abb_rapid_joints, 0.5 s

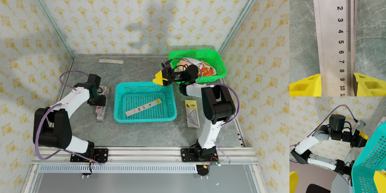R joints 11 111 59 73 -84 89, 356 -63 233, -11 99 4, 35 8 -93, 93. L joints -4 87 55 -46 -3 -4, 293 275 63, 21 2 -98, -4 -100 -3, 34. Camera -112 3 855, 50 -1 -87, 0 -100 0
T_ROB_R: MoveAbsJ [11.3,111.0,59.2,72.6,-84.5,89.5], vmax, fine, tool0;
T_ROB_R: g_MoveTo 92.8;
T_ROB_L: MoveAbsJ [-3.6,87.1,55.2,-46.4,-2.7,-4.4], vmax, fine, tool0;
T_ROB_L: g_MoveTo 34.3;

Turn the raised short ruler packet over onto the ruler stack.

T_ROB_R: g_MoveTo 92.5;
T_ROB_L: MoveAbsJ [-3.6,87.1,53.2,-43.9,-1.0,-3.7], vmax, fine, tool0;
T_ROB_L: g_MoveTo 28.1;
